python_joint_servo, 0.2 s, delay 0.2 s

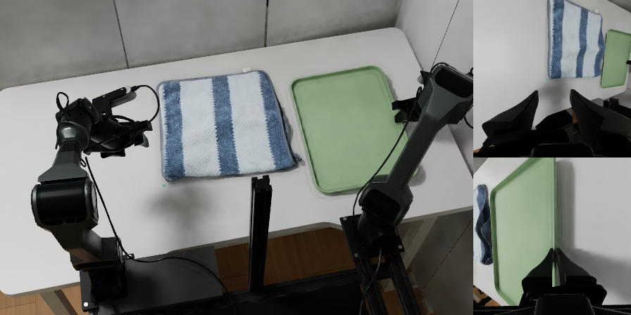R joints -49 120 -65 40 52 -71, 310 -486 37, 33 40 -85, -3 -90 -43, 6. L joints -4 75 -46 -28 54 11, 252 209 188, 20 -38 -90, -3 -92 39, 56. Camera -571 127 1398, 52 -10 -85, -19 -98 0
right.servo_j([-0.848, 2.087, -1.139, 0.694, 0.901, -1.244])
right.gripper.move(0.006)
left.servo_j([-0.062, 1.308, -0.799, -0.487, 0.942, 0.184])
left.gripper.move(0.056)

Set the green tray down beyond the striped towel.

right.servo_j([-0.845, 2.118, -1.121, 0.694, 0.816, -1.289])
right.gripper.move(0.000)
